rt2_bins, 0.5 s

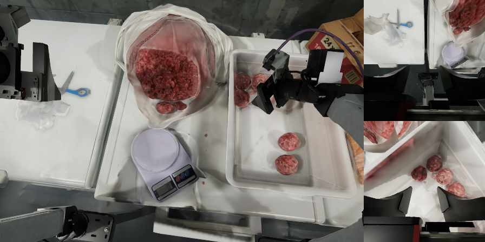R 454 -195 102, 46 58 -67, 80 -59 3, 73. L 273 349 310, 47 -2 -88, -1 -100 2, 87. Camera 93 18 691, 37 5 -93, 13 -99 0

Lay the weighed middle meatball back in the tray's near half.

0 131 132 127 128 128 134 42 128 128 128 128 128 128 0
